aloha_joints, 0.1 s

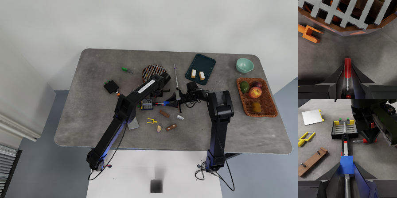R joints 8 125 74 -21 -63 -70, 387 -89 16, -4 87 -50, 100 2 -4, 24. L joints -39 149 137 -66 -10 -42, 445 -8 15, 25 3 -97, 7 -100 -1, 10. Camera -126 47 979, 49 -1 -87, 1 -100 2
[-0.676, 2.603, 2.385, -1.148, -0.174, -0.726, 0.12, 0.144, 2.176, 1.286, -0.369, -1.093, -1.222, 0.27]

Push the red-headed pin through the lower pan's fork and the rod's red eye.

[-0.676, 2.603, 2.385, -1.148, -0.174, -0.726, 0.00, 0.155, 2.174, 1.284, -0.344, -1.078, -1.203, 0.00]
